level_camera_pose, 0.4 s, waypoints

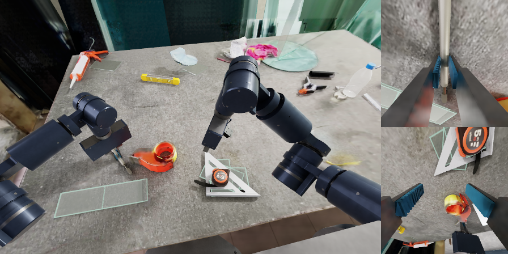R 65 530 362, -16 99 7, -38 0 -93, 69. L -306 667 377, -1 100 0, 72 1 69, 13. Base. Head -11 52. Camera 681, 0 78 63, 100 0 0
R516633341484599507462500407069 L424667344499600500572501569013 B500500500 E500500

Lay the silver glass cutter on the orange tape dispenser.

R516633341484599507462500407067 L424651344499600499573502569000
